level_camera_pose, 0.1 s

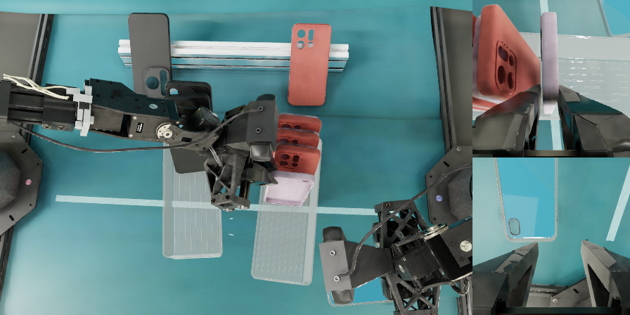R 214 651 32, 2 100 2, -9 -1 100, 34. L 42 642 159, 69 70 -19, -13 -14 -98, 11. Camera 790, -2 96 28, 100 2 0
R553663258502600502491499600034 L511661290569570481487486402011

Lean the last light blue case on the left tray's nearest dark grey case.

R554663257503600500491500600034 L511662289569570481487486402000
